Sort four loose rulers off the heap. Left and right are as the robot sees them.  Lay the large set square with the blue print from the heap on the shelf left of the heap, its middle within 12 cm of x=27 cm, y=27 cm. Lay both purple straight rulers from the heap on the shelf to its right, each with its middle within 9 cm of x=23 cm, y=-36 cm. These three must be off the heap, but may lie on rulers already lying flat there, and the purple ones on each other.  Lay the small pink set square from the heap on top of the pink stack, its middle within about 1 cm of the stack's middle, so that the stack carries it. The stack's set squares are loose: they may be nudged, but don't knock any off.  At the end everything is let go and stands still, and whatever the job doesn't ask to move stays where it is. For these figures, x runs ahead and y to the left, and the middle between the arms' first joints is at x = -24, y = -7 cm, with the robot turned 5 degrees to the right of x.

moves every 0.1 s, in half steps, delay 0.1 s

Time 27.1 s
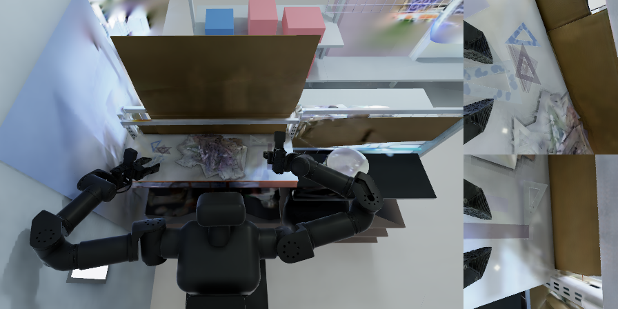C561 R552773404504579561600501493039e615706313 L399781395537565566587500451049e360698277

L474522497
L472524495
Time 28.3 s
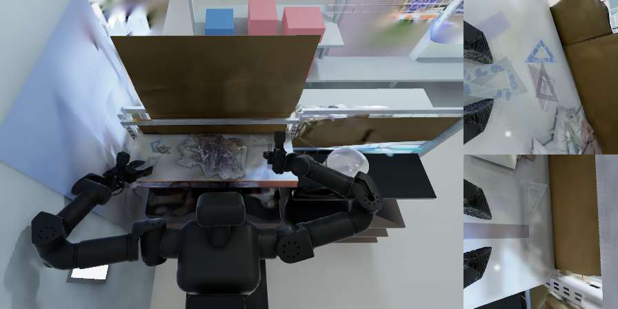C561 R552773404504579561600501493039e615706313 L389787394537565566587500451049e359700278

L500504498
L500504498
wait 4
L500504498
L500508496
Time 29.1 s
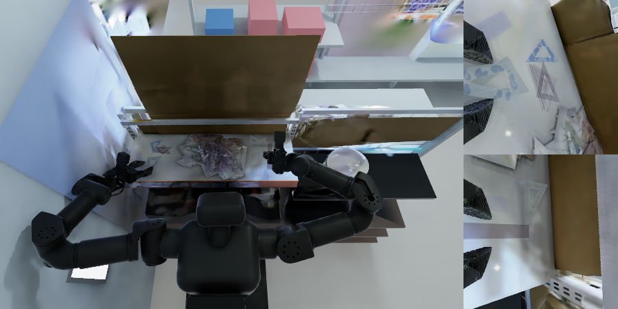C561 R552773404504579561600501493039e615706313 L389788394537565566587499451049e359700278

L500512496
L500512498
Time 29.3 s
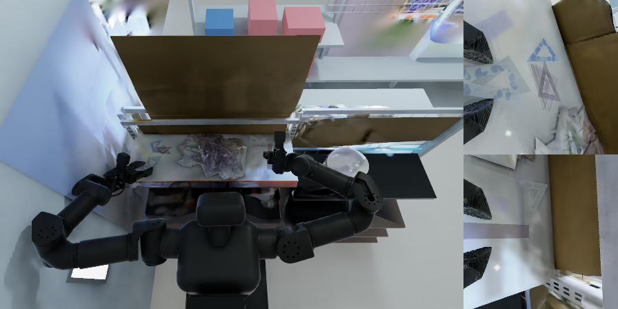C561 R552773404504579561600501493039e615706313 L389788394537565566587499451049e359700278

L500510500
L498512498
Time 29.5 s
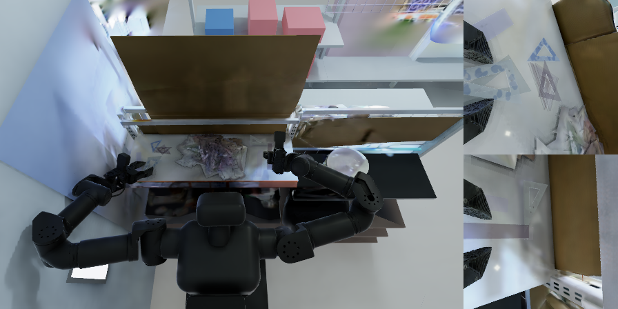C561 R552773404504579561600501493039e615706313 L390789394537565566587500451049e359700278

L500500500
L500500500500500500500
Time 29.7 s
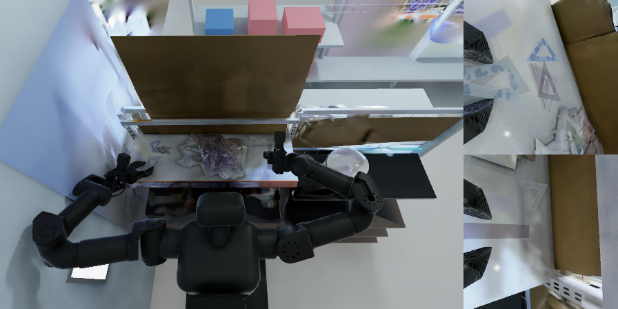C561 R552773404504579561600501493039e615706313 L390789394538565566587500451049e359700278

hold
hold
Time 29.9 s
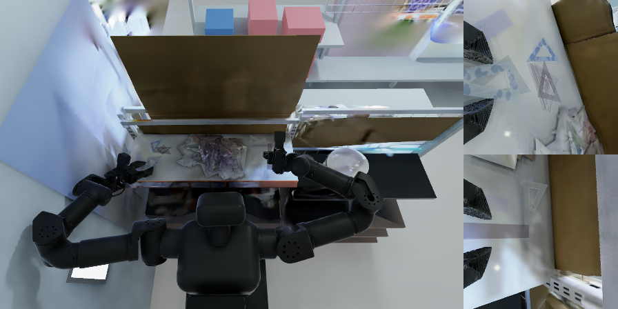C561 R552773404504579561600501493039e615706313 L390789394538565566587500451049e359700278

hold
hold
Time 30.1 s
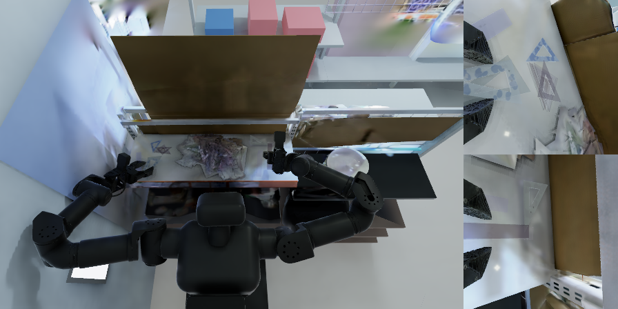C561 R552773404504579561600501493039e615706313 L390789394538565566587500451049e359700278

L500500498500500500514
L500500498500500500512
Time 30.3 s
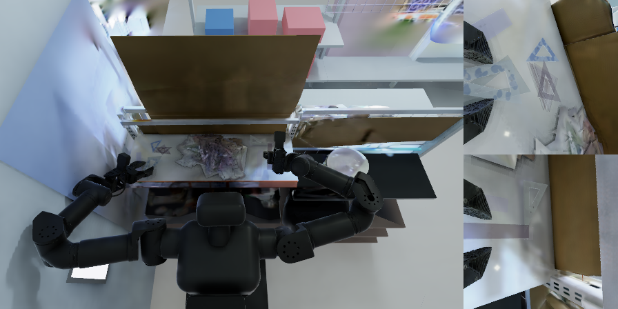C561 R552773404504579561600501493039e615706313 L390789394538565566587500451050e359700278

L500496500500500500509
L500490500
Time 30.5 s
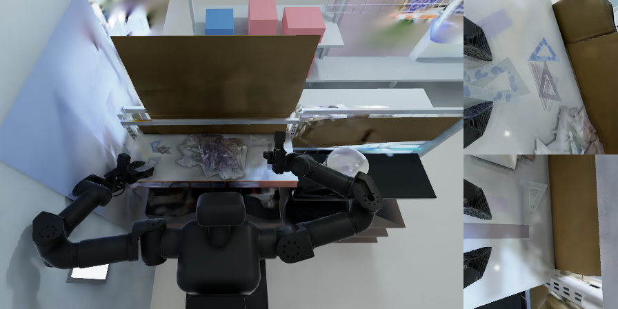C561 R552773404504579561600501493039e615706313 L390789394538565566587500451058e359700278

L500470496
L500452492
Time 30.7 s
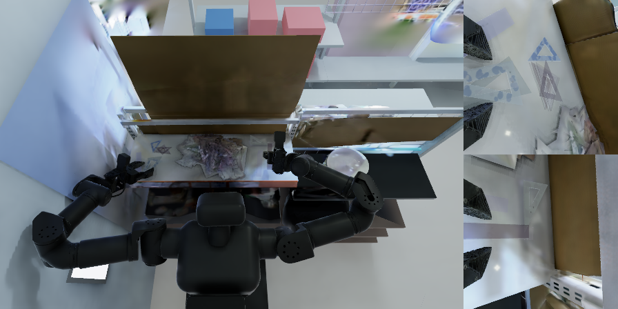C561 R552773404504579561600501493039e615706313 L390789393538565566587499451059e359700278

L501426482
L504412470
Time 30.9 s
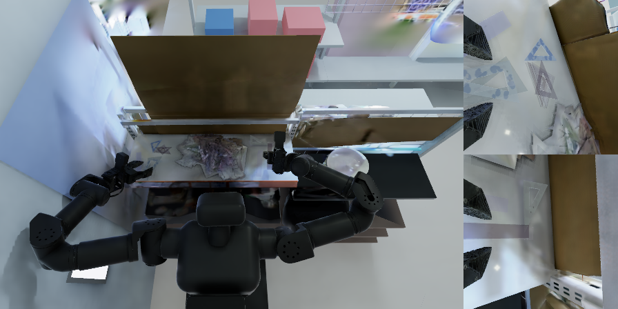C561 R552773404504579561600501493039e615706313 L390783392538565566587499451059e361696275

L501440482
L500478498
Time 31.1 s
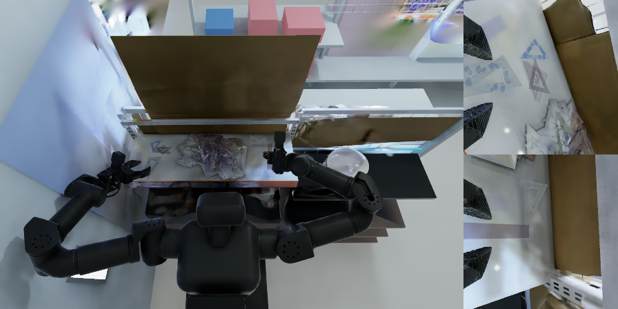C561 R552773404504579561600501493039e615706313 L390776389538565566587499451059e363692271

L504496500
L502496502
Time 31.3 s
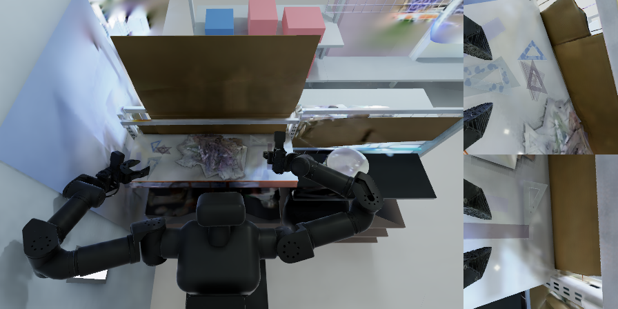C561 R552773404504579561600501493039e615706313 L390774389537565566587500451059e363690270

L502496502
L500496502
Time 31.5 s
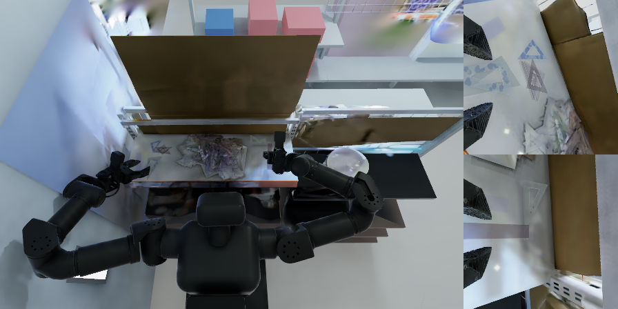C561 R552773404504579561600501493039e615706313 L390775388538565566587500451059e363690270

hold
hold
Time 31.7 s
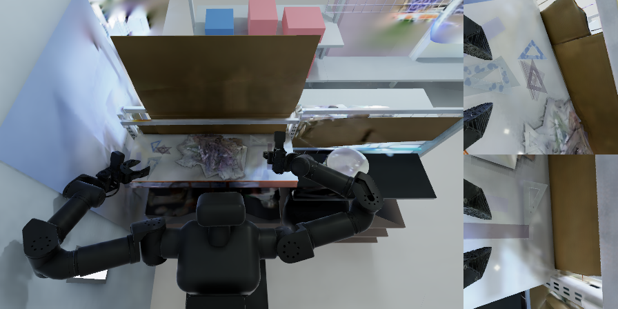C561 R552773404504579561600501493039e615706313 L390774389538565566587500451059e363691270

hold
hold
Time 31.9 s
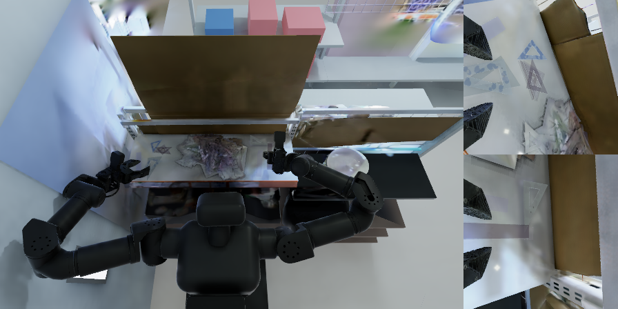C561 R552773404504579561600501493039e615706313 L390774389538565566587500451059e363691270

hold
hold
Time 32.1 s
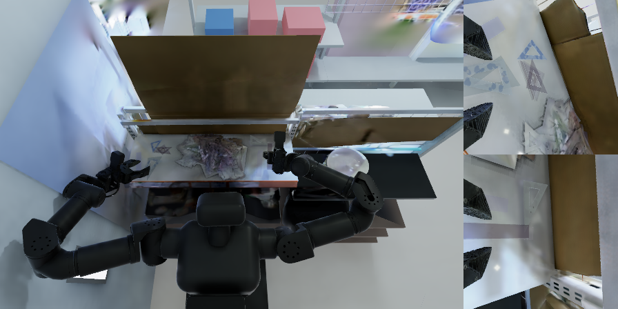C561 R552773404504579561600501493039e615706313 L390774389538565566587500451059e363691270

hold
hold
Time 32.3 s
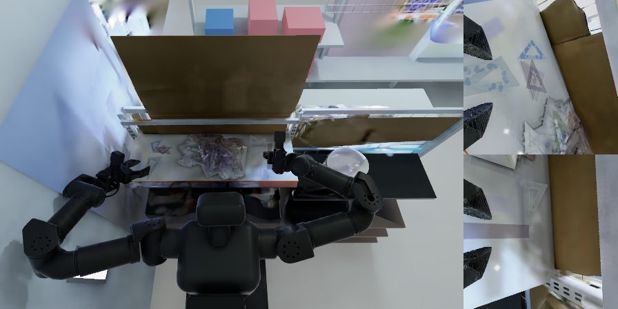C561 R552773404504579561600501493039e615706313 L390774389538565566587500451059e363691270

hold
hold
